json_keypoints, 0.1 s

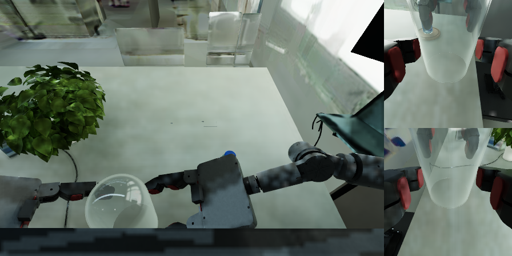R 299 122 190, -8 90 -44, 100 8 -1, 106. L 286 243 193, 10 -89 -44, -99 -11 0, 106. Base. Head 0 49. Camera 136 -1 747, 66 0 -75, 0 -100 0
{"right": {"points": [308.5, 14.8, 242.7, 236.1, 117.0, 190.9, 361.7, 127.7, 189.9]}, "left": {"points": [274.1, 350.8, 244.9, 223.3, 236.4, 192.7, 348.5, 250.4, 192.4]}, "base": [0.0, 0.0, 0.000], "head": [-0.001, 0.850]}

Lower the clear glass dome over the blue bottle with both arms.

{"right": {"points": [321.4, -14.7, 273.8, 251.8, 89.2, 221.8, 377.3, 96.8, 221.0]}, "left": {"points": [294.9, 321.7, 275.5, 241.8, 208.2, 223.8, 367.3, 219.4, 223.7]}, "head": [-0.001, 0.848]}
